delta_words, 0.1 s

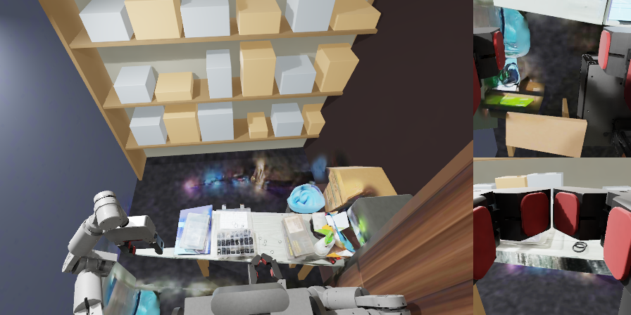R 94 1211 400, -18 3 98, 98 5 18, 2. L -434 1122 394, 0 100 -1, 100 0 3, 106. Camera 1266, -1 76 65, 100 2 0

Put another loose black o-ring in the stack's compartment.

R right 25 down 5 near 2 tipaway 1 cw 6 tipright 2 close 1 L right 0 tipaway 0
